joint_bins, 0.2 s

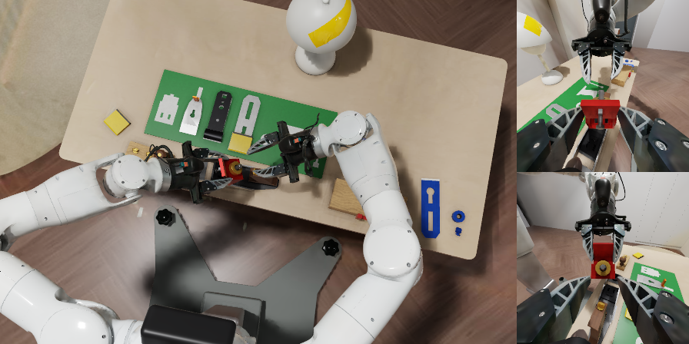R joints -3 -59 -25 -57 77 -22 79, 431 -21 203, -36 83 -43, 92 40 1, 49. L joints -1 -22 25 -118 -71 9 -14, 401 48 192, 34 -77 -54, -92 -40 0, 44. Camera 163 -93 1413, 20 5 -98, 20 -98 -1

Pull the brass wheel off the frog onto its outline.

124 126 128 124 128 125 121 152 128 128 128 128 128 128 128 95
